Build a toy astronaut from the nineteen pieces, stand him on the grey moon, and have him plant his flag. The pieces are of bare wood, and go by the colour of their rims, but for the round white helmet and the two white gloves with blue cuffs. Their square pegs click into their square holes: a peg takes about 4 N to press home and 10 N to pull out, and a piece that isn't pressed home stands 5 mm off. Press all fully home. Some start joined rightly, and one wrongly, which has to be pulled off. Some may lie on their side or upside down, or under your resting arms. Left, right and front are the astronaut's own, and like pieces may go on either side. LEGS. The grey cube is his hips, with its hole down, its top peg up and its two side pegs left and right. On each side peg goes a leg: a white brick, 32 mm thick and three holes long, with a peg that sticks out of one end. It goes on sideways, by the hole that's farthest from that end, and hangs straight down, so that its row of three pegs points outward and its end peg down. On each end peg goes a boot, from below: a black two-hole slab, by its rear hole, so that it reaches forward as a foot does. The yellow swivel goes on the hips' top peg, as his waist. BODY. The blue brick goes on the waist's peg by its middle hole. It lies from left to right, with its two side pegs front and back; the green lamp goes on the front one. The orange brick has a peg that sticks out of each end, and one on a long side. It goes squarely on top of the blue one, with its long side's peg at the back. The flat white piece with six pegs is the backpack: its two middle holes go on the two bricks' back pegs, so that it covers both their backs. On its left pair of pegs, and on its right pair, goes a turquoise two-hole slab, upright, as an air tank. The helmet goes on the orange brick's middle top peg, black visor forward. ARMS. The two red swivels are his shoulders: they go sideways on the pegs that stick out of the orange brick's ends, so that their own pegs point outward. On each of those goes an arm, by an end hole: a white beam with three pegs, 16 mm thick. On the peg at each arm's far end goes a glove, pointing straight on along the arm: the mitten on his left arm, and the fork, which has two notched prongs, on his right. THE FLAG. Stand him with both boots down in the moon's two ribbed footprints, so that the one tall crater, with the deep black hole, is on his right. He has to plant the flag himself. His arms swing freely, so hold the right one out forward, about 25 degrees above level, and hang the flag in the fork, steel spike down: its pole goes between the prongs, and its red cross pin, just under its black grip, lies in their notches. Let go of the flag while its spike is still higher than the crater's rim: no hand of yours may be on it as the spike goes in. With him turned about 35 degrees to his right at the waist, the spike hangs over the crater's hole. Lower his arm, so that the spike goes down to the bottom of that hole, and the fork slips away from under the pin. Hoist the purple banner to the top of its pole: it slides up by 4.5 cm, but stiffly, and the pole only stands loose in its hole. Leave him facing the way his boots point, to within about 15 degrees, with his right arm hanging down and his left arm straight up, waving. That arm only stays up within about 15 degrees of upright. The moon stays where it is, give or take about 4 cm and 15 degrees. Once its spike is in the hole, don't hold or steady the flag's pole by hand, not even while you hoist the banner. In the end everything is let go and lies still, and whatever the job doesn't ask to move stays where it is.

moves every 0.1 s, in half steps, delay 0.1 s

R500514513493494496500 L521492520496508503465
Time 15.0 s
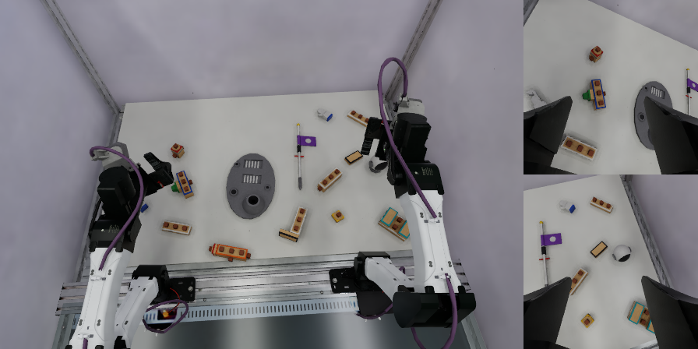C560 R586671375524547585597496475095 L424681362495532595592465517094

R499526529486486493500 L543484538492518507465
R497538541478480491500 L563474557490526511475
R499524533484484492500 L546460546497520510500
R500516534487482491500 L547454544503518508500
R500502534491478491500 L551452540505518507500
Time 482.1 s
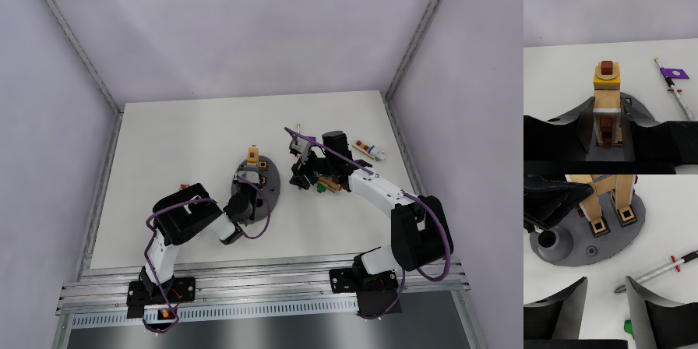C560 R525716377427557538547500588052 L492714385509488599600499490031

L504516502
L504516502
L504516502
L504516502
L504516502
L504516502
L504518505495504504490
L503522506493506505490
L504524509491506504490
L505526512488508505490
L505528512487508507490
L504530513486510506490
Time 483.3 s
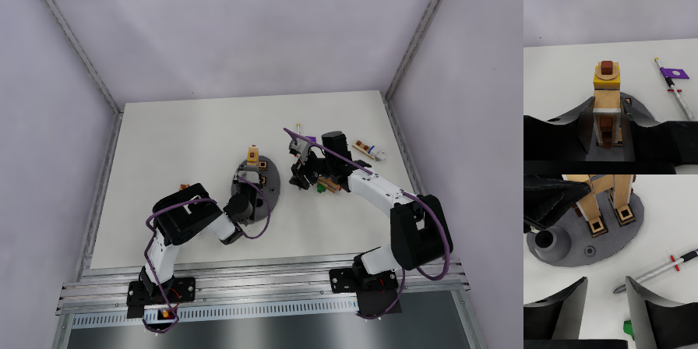C560 R525717377428557539548500588052 L492714385510488599600499490031

L504530513486510506490
L505530512488508505490
L505530512488508505490
L505528512490508506490
L505530512490508506490
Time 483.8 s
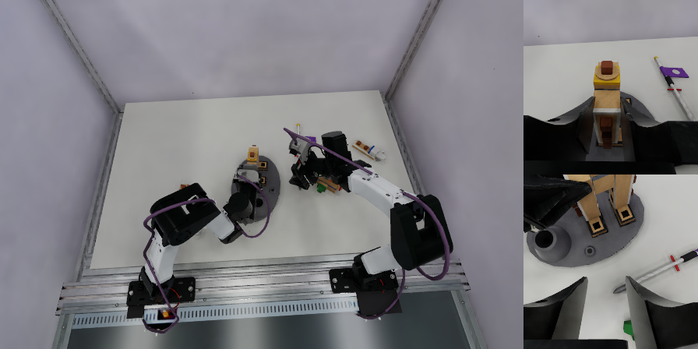C560 R525717377428557539548500588052 L492715385510489599599499490031

L503530511490508506490
L505528512490508506490
L506528510490508506490
L505528512490508506490
L505528512490508506490
L506528510490508506490
L503528511490508506490
L503528511490508506490
L502538510486510511490
L499546511481514515490
L498556508479506519490
L497566505477498522490
L494568503479504523490
L493568505477514522490
L495562504480508521490
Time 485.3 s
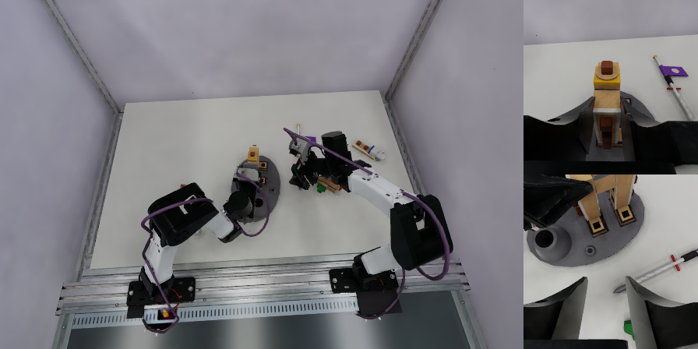C560 R525717377428557539548500588052 L492715386511491599599499488031

L498556504482500518490
L500544504485500515490
L501534507489502512490
L503528508491504509490
L503522508492504507490
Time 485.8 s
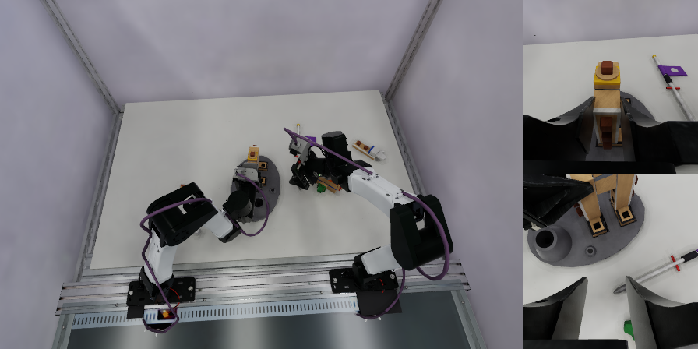C560 R525717377428557539548500588052 L492715386512491599599498487031

L503522508492504507490
L503522508492504507490
L503522508492504507490
L503524508492504507490
L503522508492504507490
L503522508492504507490
L503522508492504507490
L503522508492504507490
L503524508492504507490
L503524508492504507490
L503524508492504507490
L503524508492504507490
L503522508492504507490
R511470492493498496540 L503524508492504507490
R523440485488494494540 L503522508492504507490
R543404491492494494529 L503522508492504507490
R563390492498494495500 L503524508492504507490
R586424486498496495500 L503522508492504507490
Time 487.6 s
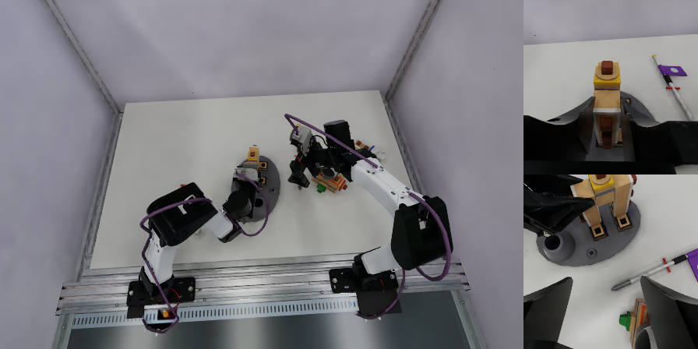C560 R527706379428558537546501589092 L492715386512491599599498487031

R594458479498498495500 L503522508492504507490
R591488473496498495500 L503522508492504507490
R587504471496498498500 L503524508492504507490
R584500476502498501500 L503524508492504507490
R583498480505498503500 L503522508492504507490
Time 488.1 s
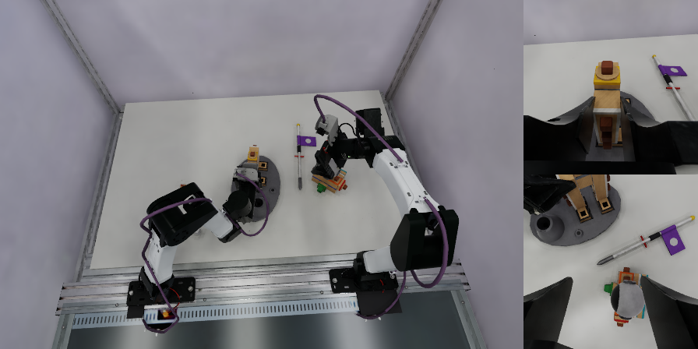C560 R543699380430560539549500587092 L492715386512491599599498487031

R582500481509500505500 L503522508492504507490
R581502483513502505500 L503524508492504507490
R580506485513502505500 L503522508492504507490
R574528484512504506500 L503524508492504507490
R565550479508504506500 L503522508492504507490
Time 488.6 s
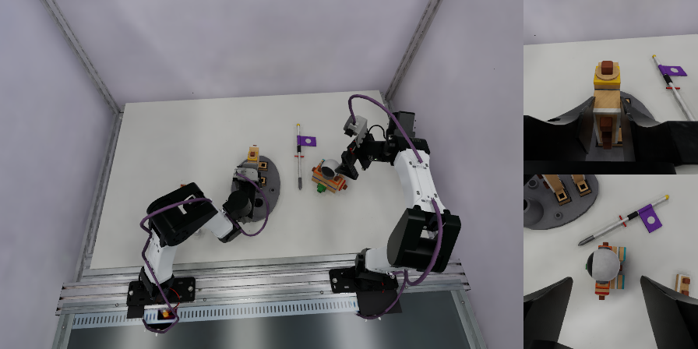C560 R564699381433557548555495583092 L492715386512491599599498487031

R558568478505506507500 L503522508492504507490
R537554485505502507500 L503524508492504507490
R524564488503500506500 L503524508492504507490
R514578487503500508500 L503524508492504507490
R510592480500500509500 L503522508492504507490
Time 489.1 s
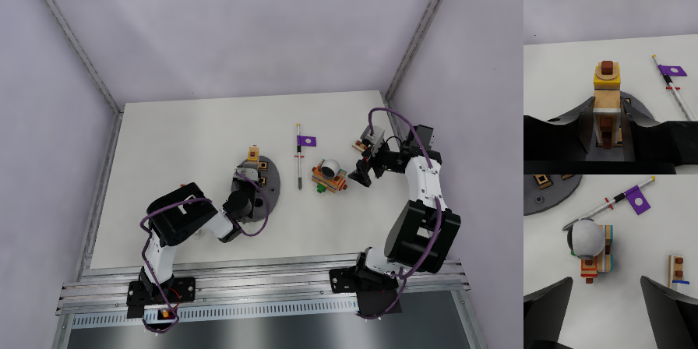C560 R574707379435554553559493580092 L492715386512491599599498487031

R508572484499502506500 L503522508492504507490
R505558487500502504500 L503524508492504507490
R501548489502502505500 L503522508492504507490
R500554482498502508500 L503522508492504507490
R498554481495504509500 L503524508492504507490
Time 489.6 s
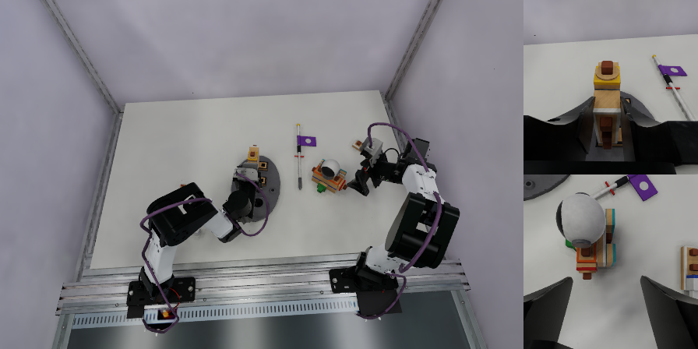C560 R576718377435553554561494579092 L492715386512491599599498487031

R498546481496502507500 L503522508492504507490
R490534484496500507500 L503522508492504507490
R484528487496500507500 L503522508492504507490
R478528486495498506500 L503524508492504507490
R474530484494498508500 L503524508492504507490
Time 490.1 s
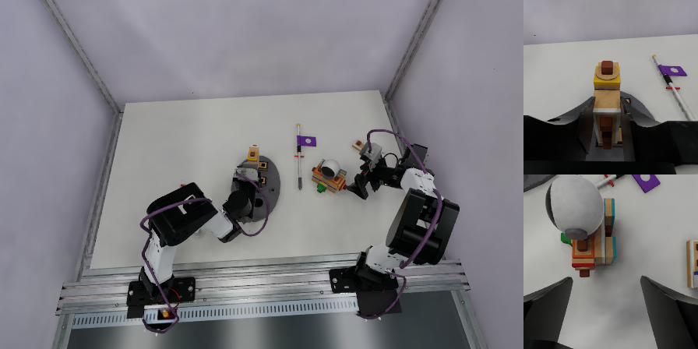C560 R577723377435553555562494578092 L492715386512491599599498487031

R472530484491498509500 L503524508492504507490
R472528484491498509500 L503522508492504507490
R478524482491500509500 L503524508492504507490
R483522480492500507500 L503522508492504507490
R486522479492500507500 L503522508492504507490
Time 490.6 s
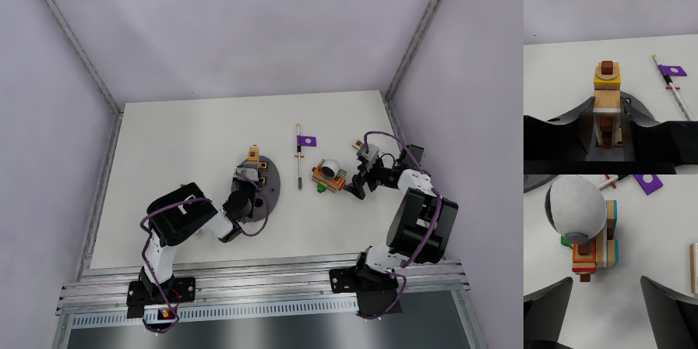C560 R575724378435552555561494579092 L492715386512491599599498487031

R486520479490500506500 L503524508492502507490
R484520478490500506500 L503524508492504507490
R487518482492500507500 L503522508492504507490
R490512488495500504500 L503522508492504507490
R494504495 L503524508492504507490
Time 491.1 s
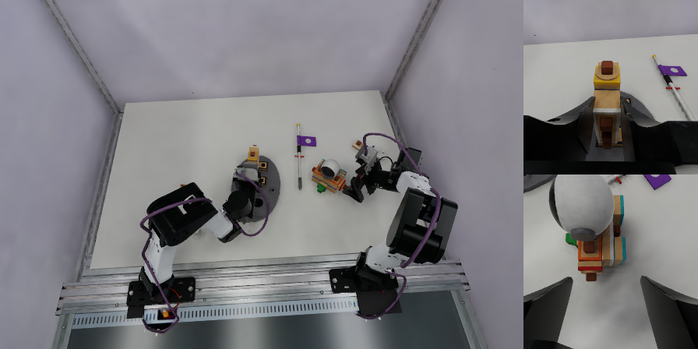C560 R574726376434552554562497579092 L492715386512491599599498487031

L503524508492504507490
R497496501 L503522508492504507490
R499496502 L503522508492504507490
L503524508492504507490
L503522508492504507490
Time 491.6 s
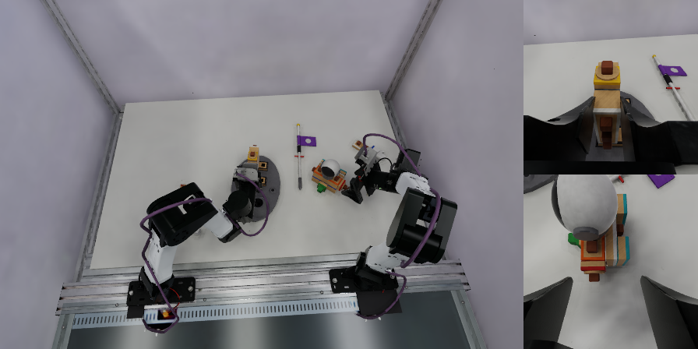C560 R573727375433552553562499579092 L492715386512491599599498487031

R494498511504500502500 L503522508492504507490
R487500520506500501500 L503524508492504507490
R479504523506500501500 L503522508492504507490
R476510521 L503524508492504507490
R479514523 L503524508492504507490
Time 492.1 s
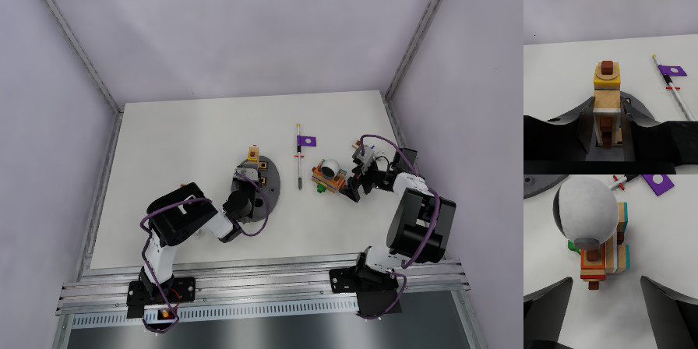C560 R571727377432550553561498579092 L492715386512491599599498487031

R483518525 L503524508492504507490
R486520527 L503522508492504507490
R491522527499506497500 L503522508492504507490
R500518522500508496500 L503524508492504507490
R503518520501508494500 L503522508492504507490
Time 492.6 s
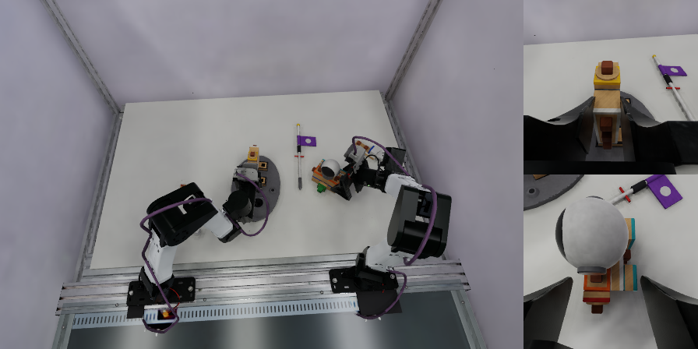C560 R565729380429548552559499581092 L492715386512491599599498487031

R503518515499508493500 L503522508492504507490
R501520516499506493500 L503522508492504507490
R502520514497506492500 L503522508492504507490
R504522513497506494500 L503524508492504507490
R504520513497506492500 L503522508492504507490
